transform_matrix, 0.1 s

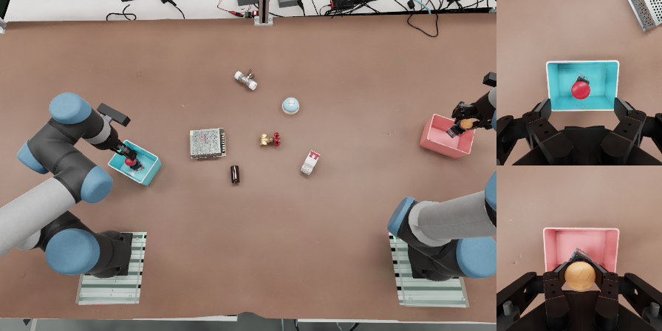R 411 -643 145, 1 0 -100, -40 -92 0, 32. L 313 471 158, 0 0 -100, -48 -88 -1, 85. Camera -28 33 1042, 31 3 -95, 1 -100 -3
right matrix: 0.918 -0.397 0.009 0.411 -0.397 -0.918 0.001 -0.643 0.008 -0.004 -1.000 0.145; gripper: 0.032
left matrix: 0.879 -0.476 0.005 0.313 -0.476 -0.879 0.004 0.471 0.002 -0.006 -1.000 0.158; gripper: 0.085

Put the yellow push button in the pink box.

right matrix: 0.918 -0.396 0.005 0.410 -0.396 -0.918 0.003 -0.643 0.003 -0.005 -1.000 0.127; gripper: 0.000
left matrix: 0.879 -0.476 0.005 0.313 -0.476 -0.879 0.004 0.471 0.003 -0.006 -1.000 0.158
